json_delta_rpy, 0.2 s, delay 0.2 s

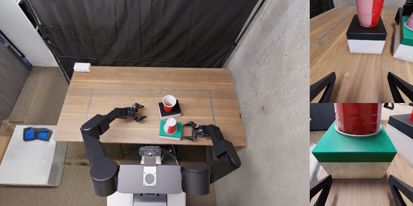R 378 -237 43, 11 93 -35, 99 -12 1, 91. L 519 73 76, 26 -90 -36, -96 -28 -1, 88. Camera -81 -23 1340, 47 1 -88, 2 -100 0

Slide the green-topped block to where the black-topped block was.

{"right": {"position": {"x": -0.3, "y": 10.2, "z": -0.2}, "rotation": {"roll": -0.2, "pitch": 0.0, "yaw": -0.7}}, "left": {"position": {"x": -6.2, "y": 27.3, "z": 10.9}, "rotation": {"roll": 0.4, "pitch": -0.2, "yaw": 3.0}}}
